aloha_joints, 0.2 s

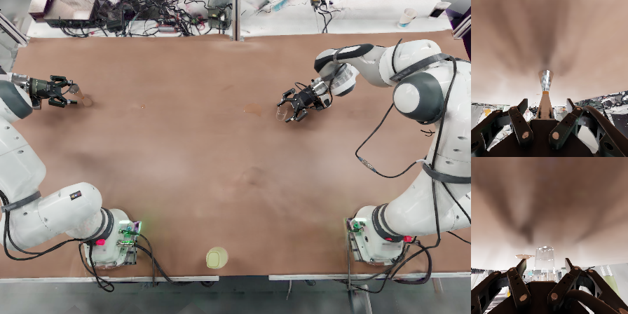R joints 9 39 7 -110 62 122 36, 494 -195 35, -29 76 -58, -94 -35 0, 85. L joints 28 51 14 -80 -57 91 -38, 588 753 77, 15 -80 -58, 98 19 0, 85. Camera -84 22 1047, 34 0 -94, -1 -100 0
[0.491, 0.898, 0.237, -1.393, -0.995, 1.582, -0.656, 1.00, 0.155, 0.675, 0.124, -1.928, 1.090, 2.123, 0.632, 0.99]

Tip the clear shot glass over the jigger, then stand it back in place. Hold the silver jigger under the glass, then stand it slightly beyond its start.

[0.492, 0.898, 0.236, -1.393, -0.995, 1.582, -0.656, 1.00, 0.152, 0.683, 0.125, -1.920, 1.090, 2.116, 0.627, 0.99]
